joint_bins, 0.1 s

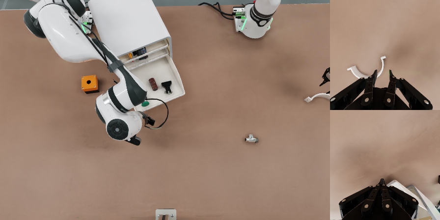R joints 25 59 11 -55 10 98 51, 553 -84 84, -41 13 -90, -35 -94 3, 1. L joints -5 8 34 -138 -9 145 98, 426 774 109, -1 -2 -100, -87 -48 1, 42. Camera 865 30 1038, -34 -2 -94, 0 100 -2

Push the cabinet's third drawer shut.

127 121 128 115 129 134 127 1 129 128 128 128 127 128 130 118
